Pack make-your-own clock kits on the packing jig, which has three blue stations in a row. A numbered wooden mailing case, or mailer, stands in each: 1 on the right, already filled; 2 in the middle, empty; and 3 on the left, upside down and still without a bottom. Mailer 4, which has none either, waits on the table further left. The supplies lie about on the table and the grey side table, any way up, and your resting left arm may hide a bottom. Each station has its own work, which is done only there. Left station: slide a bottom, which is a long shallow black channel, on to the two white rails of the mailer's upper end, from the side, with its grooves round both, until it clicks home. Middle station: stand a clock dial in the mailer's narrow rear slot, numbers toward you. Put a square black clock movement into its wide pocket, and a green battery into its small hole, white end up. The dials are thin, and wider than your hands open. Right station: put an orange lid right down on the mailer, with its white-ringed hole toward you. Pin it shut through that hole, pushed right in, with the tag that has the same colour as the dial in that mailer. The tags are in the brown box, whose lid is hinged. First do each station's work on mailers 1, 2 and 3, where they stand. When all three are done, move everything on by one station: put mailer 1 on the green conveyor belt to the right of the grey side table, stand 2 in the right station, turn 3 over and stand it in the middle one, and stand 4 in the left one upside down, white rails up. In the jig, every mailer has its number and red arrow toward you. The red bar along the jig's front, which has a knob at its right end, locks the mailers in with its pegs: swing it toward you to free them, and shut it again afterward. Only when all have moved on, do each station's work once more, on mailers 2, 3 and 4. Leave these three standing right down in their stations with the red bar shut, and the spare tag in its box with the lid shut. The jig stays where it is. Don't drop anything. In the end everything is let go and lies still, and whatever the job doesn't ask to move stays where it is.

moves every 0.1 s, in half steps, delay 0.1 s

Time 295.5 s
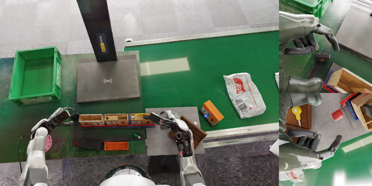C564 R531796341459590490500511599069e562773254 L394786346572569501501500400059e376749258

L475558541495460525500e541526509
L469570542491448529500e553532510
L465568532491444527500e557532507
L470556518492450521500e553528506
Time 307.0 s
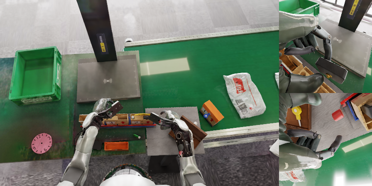C564 R531796341459590490500511599070e562773254 L462765352560578518513512402013e419762261

L518520486493506507491
L517520486491506505491
L515518488493506505491
L515514490494504505491e520500498
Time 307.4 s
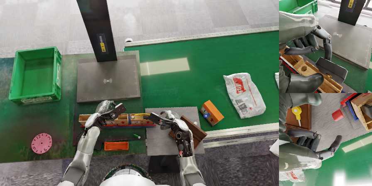C564 R531796341459590490500511599070e562773254 L464769350557581512509508401013e420762261

L509514495494504505491e520500498
L507516495494504503491
L502516498
L504514498496502502491
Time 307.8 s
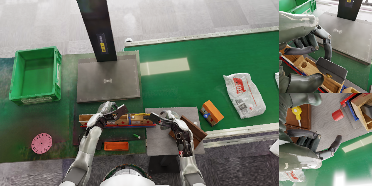C564 R531796341459590490500511599070e562773254 L466772349555583508507505400013e422762261

L504514498
L504512498496502502491
L504510500496502502491
L504510500
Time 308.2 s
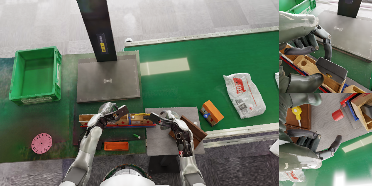C564 R531796341459590490500511599070e562773254 L466775348553584505506502400013e422762261

L504508498498502502491
L504508498498502502491
L504510498496502504491e512500499
L504512500e512498501
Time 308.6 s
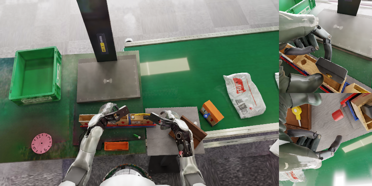C564 R531796341459590490500511599070e562773254 L466777348551586503505500400013e423762261

L506508499498502500491
L502510498498502500491
L502510498496504502491
L502512498
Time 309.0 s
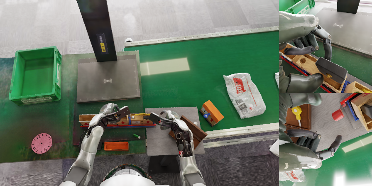C564 R531796341459590490500511599070e562773254 L467779348551586500503498400013e424762261

L500506500
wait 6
L500502500
L500504500502502502491
L498506500
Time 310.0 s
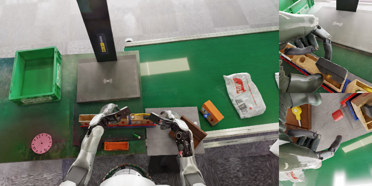C564 R531796341459590490500511599070e562773254 L467779348550587500502498400013e423762262

L498510500
L500510500
L500508498
L500508498
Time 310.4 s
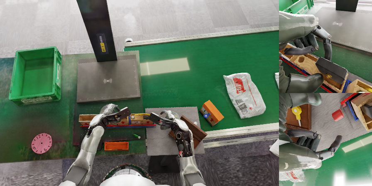C564 R531796341459590490500511599070e562773254 L467781348549587500502499400013e423762261

L500510498
L500512498
L500508500
L500504500
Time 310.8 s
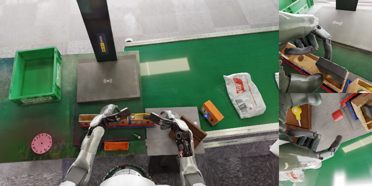C564 R531796341459590490500511599070e562773254 L467783347549587500502499400013e423762261

hold
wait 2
L500504500
L500508500
L500510500
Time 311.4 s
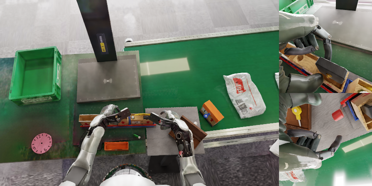C564 R531796341459590490500511599070e562773254 L467783348549587500502499400013e423762261

L500512498
L500510498
L498512498
L498512500
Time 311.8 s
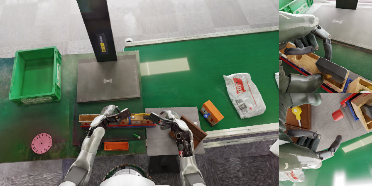C564 R531796341459590490500511599070e562773254 L467785347549587500502499400013e422762261

L500512498
L500508498
L500506498
hold
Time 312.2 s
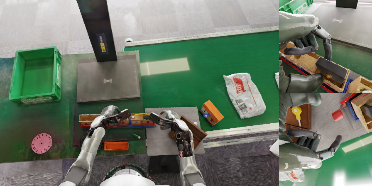C564 R531796341459590490500511599070e562773254 L467786347549587500502499400013e422762261

hold
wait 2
L500500500500500500528
L500500500500500500528
L500500500500500500519
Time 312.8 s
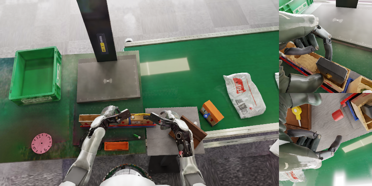C564 R531796341459590490500511599070e562773254 L467787347549587500502499400023e422762261

L500500500500500500505
hold
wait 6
L500488500
L500476500
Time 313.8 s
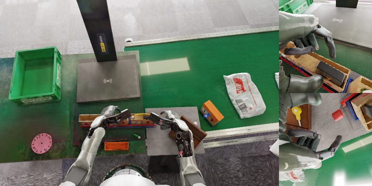C564 R531796341459590490500511599070e562773254 L467786347549587500502499400033e422762261

L500468502502502500500
L502466502
L502466502
L502466502500502502500
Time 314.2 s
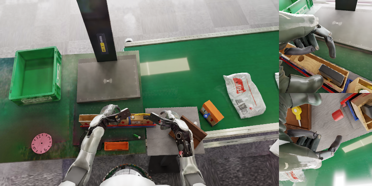C564 R531796341459590490500511599070e562773254 L467781347549587500501499400033e422762261

L504468502
L512476497502504504500
L523484489503508508500
L528488485503512510500
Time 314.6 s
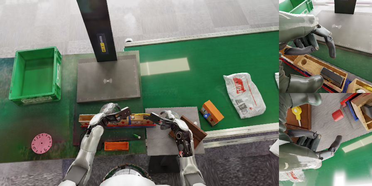C564 R531796341459590490500511599070e562773254 L468777347546589499498500400033e423761262

L528488485503512510500
L526488485503510510500e522498497
L521490490501506506500e522500497
L523498487500506502500
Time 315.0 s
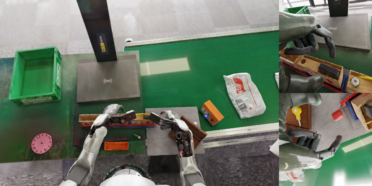C564 R531796341459590490500511599070e562773254 L473775344539592497491501400034e425761263

L520506486503506506500
L526508483503508508500
L526506483503510508500
L526506483503510510500
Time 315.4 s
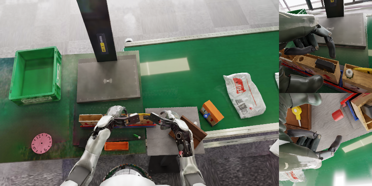C564 R531796341459590490500511599070e562773254 L477777341535594497486502401034e427761262

L526508483503508510500e519502492
L517504490500504504500e519502492
L519506488500506502500
L517512486503506508500
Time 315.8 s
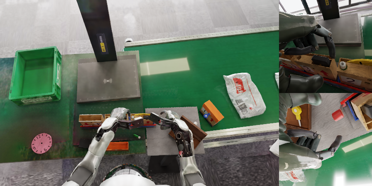C564 R531796341459590490500511599070e562773254 L481778338529596497481503402034e429761261

L522514481503508510500
L522514483503508510500
L524514483503508510500
L522512485503508508500
